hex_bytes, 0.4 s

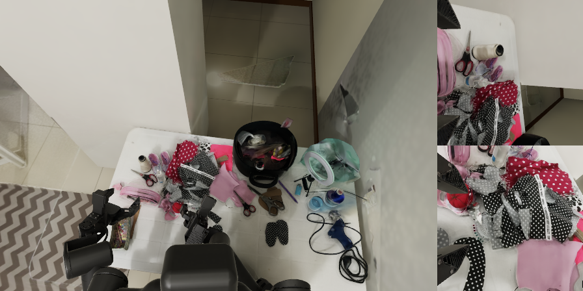R -103 1169 300, -15 82 55, 87 38 -32, 72. L -357 1034 341, 26 57 78, 95 1 -32, 108. Camera 1269, 0 88 47, 100 0 0

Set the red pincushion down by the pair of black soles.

6FC6AB89B7986D6819560800800800800800800000
